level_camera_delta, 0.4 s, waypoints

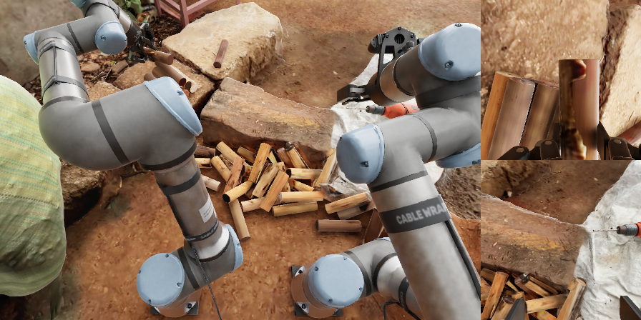R 295 524 472, 1 87 50, 100 -1 -1, 88. L -309 682 830, 29 90 34, 37 -43 82, 35. Camera 964, 0 86 50, 100 0 0

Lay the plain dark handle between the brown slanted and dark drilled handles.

L501505457514533503465
